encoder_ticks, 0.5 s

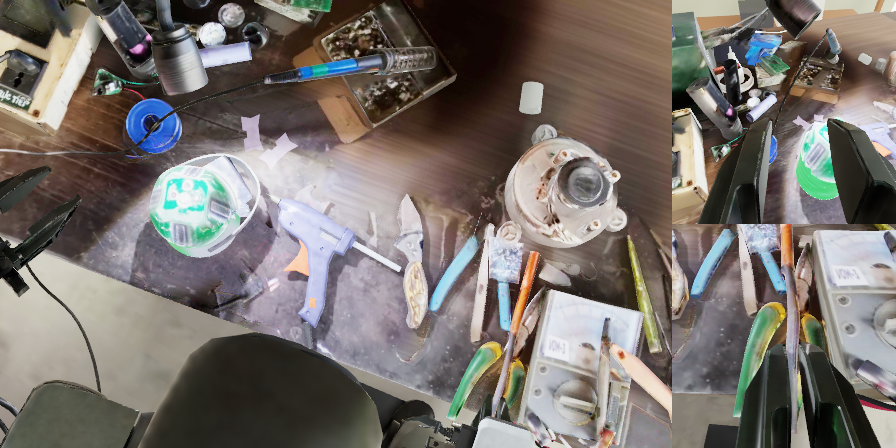R joints 29 -39 32 -24 23 -7 -23, 141 -162 48, 83 7 -56, 9 -100 -1, 5. L joints 17 16 71 -43 -26 44 -76, 159 267 215, 88 -37 -29, -38 -92 2, 31. Camera 111 -7 1017, 14 6 -99, 39 -92 0
2383,1606,2407,1777,2309,1973,1788,5,2241,2226,2853,1561,1757,2546,1181,31

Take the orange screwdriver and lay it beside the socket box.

2414,1523,2379,1647,2330,2033,1780,0,2274,2245,2740,1529,1757,2494,1224,30
